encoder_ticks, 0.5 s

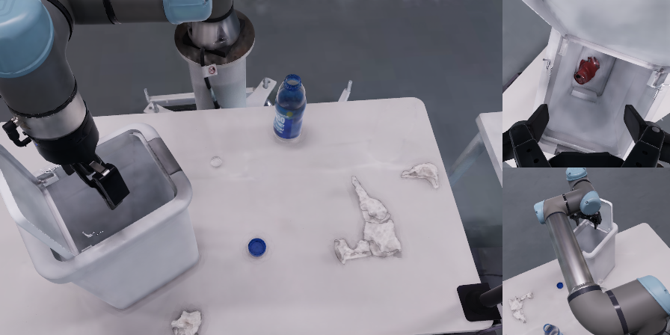R joints 116 -115 -54 -96 89 39, 678 169 380, 8 2 -100, -24 -97 -4, 88. Camera 854 501 978, -44 -20 -88, -41 91 0
3362,736,1429,953,3059,2494,88

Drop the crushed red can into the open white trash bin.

3386,727,1568,825,3057,2518,88
